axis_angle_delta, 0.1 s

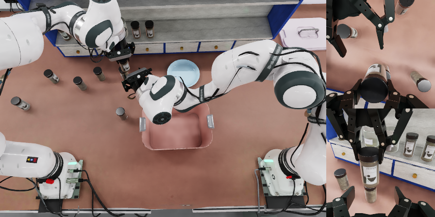R 412 171 189, 80 41 -45, 46 -89 1, 72. L 466 213 224, 0 0 -100, -26 97 0, 46. Camera -88 27 1045, 35 0 -94, -1 -100 -1

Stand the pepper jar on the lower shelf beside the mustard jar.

right position: 0.0 0.0 0.0; gripper: 7.2
left position: 0.5 -1.0 0.3; rotation: -0.06 0.00 -1.00 9.3; gripper: 0.6
